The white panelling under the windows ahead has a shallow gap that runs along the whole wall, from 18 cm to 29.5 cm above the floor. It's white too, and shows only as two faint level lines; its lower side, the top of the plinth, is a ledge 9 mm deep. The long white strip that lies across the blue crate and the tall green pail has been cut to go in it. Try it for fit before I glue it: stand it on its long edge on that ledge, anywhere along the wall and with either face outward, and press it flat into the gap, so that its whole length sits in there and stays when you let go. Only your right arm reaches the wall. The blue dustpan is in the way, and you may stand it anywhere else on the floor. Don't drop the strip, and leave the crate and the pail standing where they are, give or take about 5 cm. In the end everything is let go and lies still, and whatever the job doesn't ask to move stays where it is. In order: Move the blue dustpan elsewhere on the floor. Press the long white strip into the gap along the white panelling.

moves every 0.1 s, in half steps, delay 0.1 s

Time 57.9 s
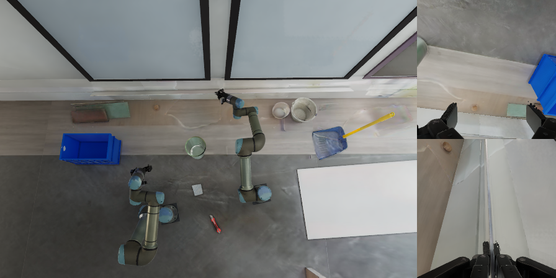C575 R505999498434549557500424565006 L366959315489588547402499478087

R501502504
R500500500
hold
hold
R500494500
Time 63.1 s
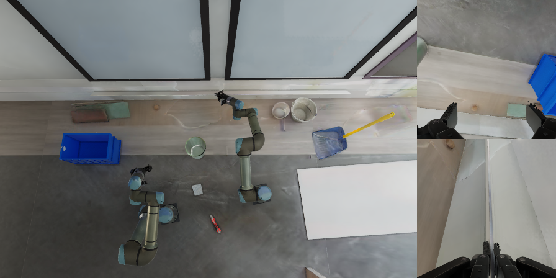C575 R504999497434549557501424565006 L366959315489588547402499478087

R500508500
R500510500
R500500500
R500500500
R500500498
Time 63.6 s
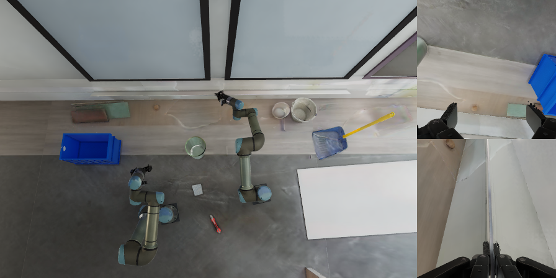C575 R504999497434549557501424565006 L366959315489588547402499478087

R501498496
hold
R500496498
R500494500
R500494500
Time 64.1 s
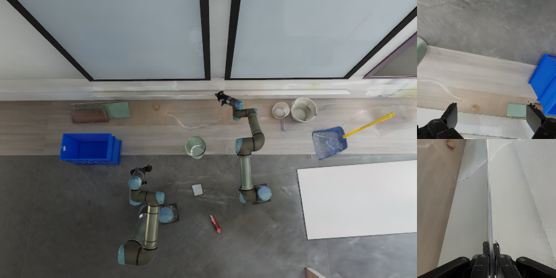C575 R504999497434549557500424565006 L366959315489588547402499478087

R501492504504500499514
R500488508505498495507
R500486510512496490516
R498492508513494486505
R496488507523492480516
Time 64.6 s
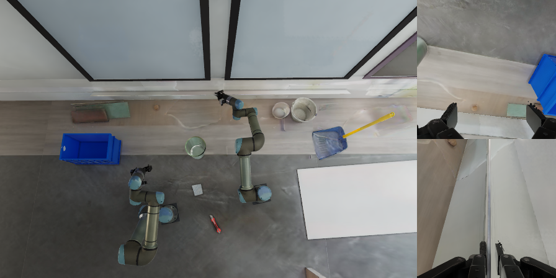C575 R504999498435549558497422562018 L366959315489588547402499478087

R496488509525490477509
R494484509528488475514
R494482509526488475507
R492484508528490475513
R492482508528490475507
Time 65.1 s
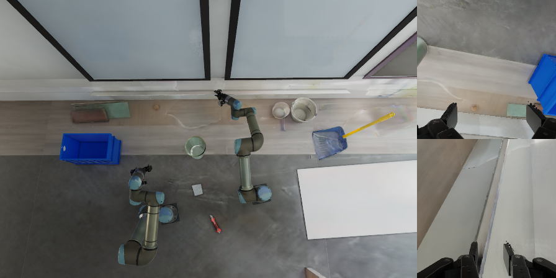C575 R503999500439549562477414545037 L366959315489588547402499478087

R492482508528490475512
R490486508526488473506
R490486510528488473512
R489486512528488475507
R489492512528490475513
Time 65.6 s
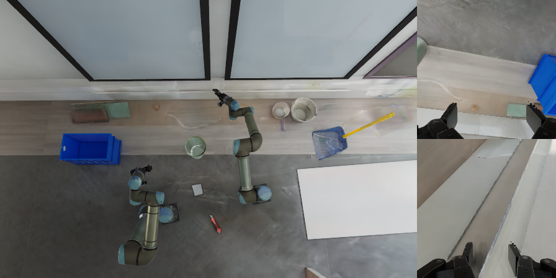C575 R501999502442546568456413522053 L366959315489588547402499478087

R487494512526490475507
R488496508521492478513
R492500507516492483506
R495502505513494488506
R494502507512494490500
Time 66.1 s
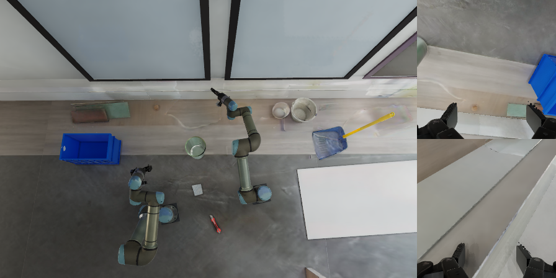C575 R499999504445543571441419503069 L366959315489588547402499478087

R495502505508498492500
R495504503508498492500
R497506503508496492500
R497504505510496492500
R495504505508496492500
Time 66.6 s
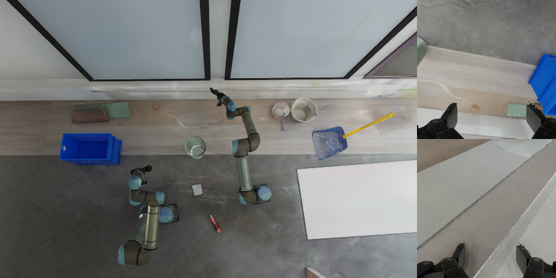C575 R498999505445541573436423495069 L366959315489588547402499478087

R497504503508498492500
R495504503508496492500
R497508503510496490500
R497508503513494486500
R498510502513494486500
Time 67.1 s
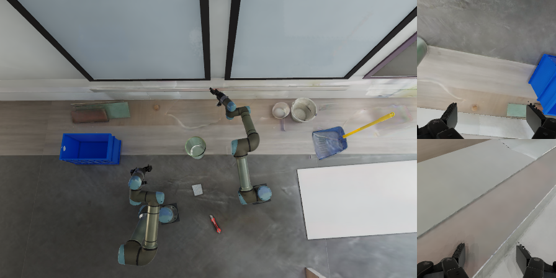C575 R497999506446539575431429487069 L366959315489588547402499478087

R497508503508496490500
R499508504503498495500
R499506506
R501508504502498498500
R501506504
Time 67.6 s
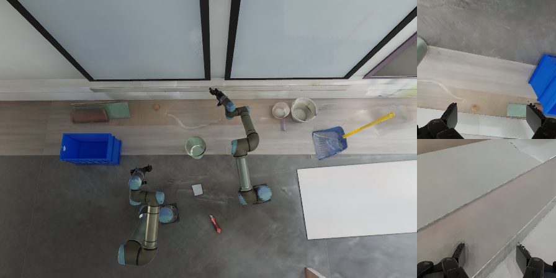C575 R497999507446538575427434481069 L366959315489588547402499478087

R502508500
R502506500
R502508500
R502506500
R502506500
R502508500
R502508500
R502508500
R502506500
R502506500
R502506500
R502504500
R502504500
R502504500
hold
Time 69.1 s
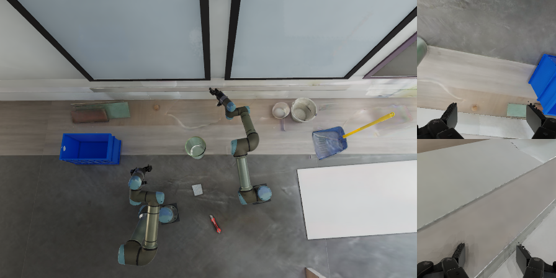C575 R497999507446537575427434480069 L366959315489588547402499478087

hold
hold
hold
R500500502
hold
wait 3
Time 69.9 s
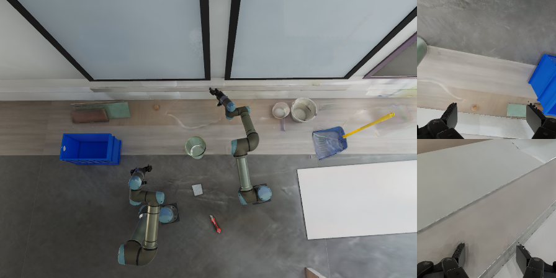C575 R497999507446537575427434481069 L366959315489588547402499478087

R500498502
hold
hold
R500500502
hold
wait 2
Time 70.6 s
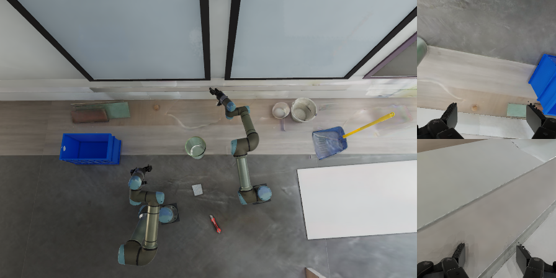C575 R497999508446537575427434481069 L366959315489588547402499478087

hold
R500500502
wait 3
R502500500
R502500502
hold
hold
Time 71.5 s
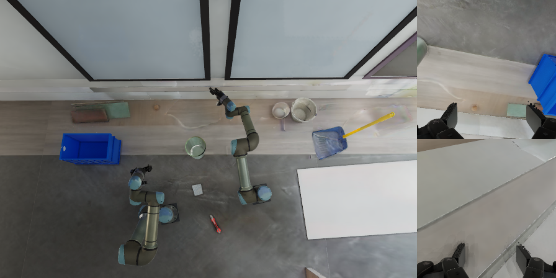C575 R497999508446537576427434481069 L366959315489588547402499478087

hold
hold
hold
R500500502
hold
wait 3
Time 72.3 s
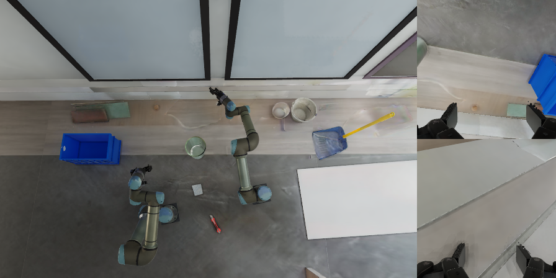C575 R497999509446537575427434481069 L366959315489588547402499478087

R500500502
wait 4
R500500502
hold
hold
hold
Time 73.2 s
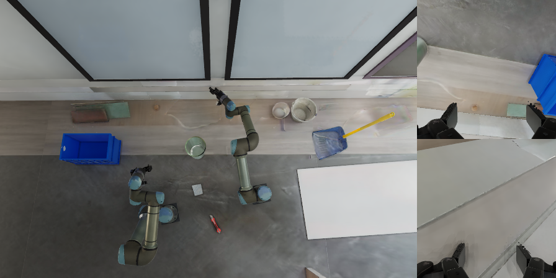C575 R497999509446538575427434481069 L366959315489588547402499478087

R500500500
hold
hold
hold
R499502496
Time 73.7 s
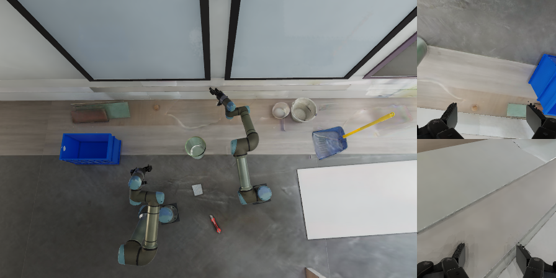C575 R497999509446537575427434480069 L366959315489588547402499478087

R500500492
R500490482
R499472475
R505450458
R513436448
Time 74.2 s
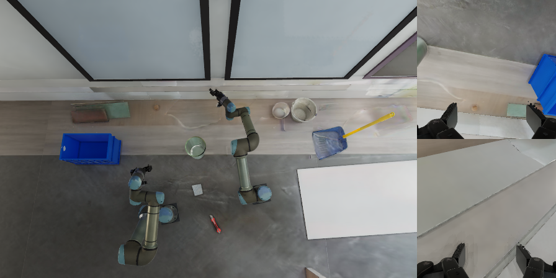C575 R497999505446538575427434481069 L366959315489588547402499478087

R521416431
R528408428
R526414436
R523426450
R512456474
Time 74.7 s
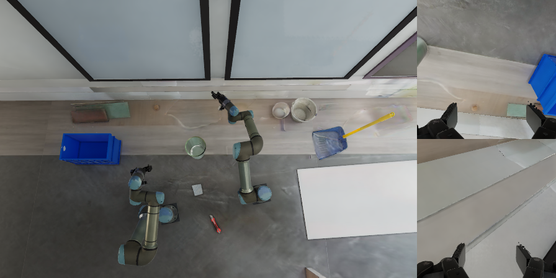C575 R502999491446538575427434481069 L366959315489588547402499478087

R505476489
R500492500
R500496500
R500496500
R500496500
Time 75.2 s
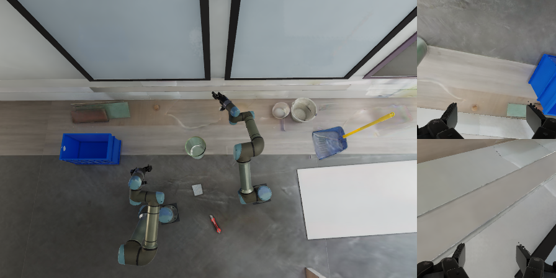C575 R503999488446538575427434481069 L366959315489588547402499478087

R500496500
R500496500
R500496500
R500496500
hold
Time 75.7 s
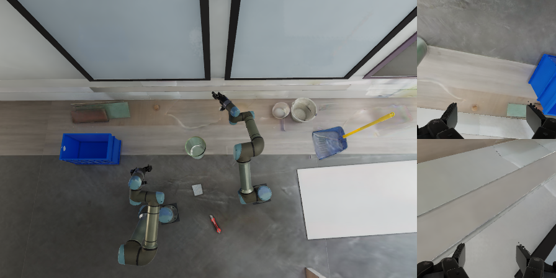C575 R503999488446538575427434481069 L366959315489588547402499478087

hold
hold
hold
hold
hold
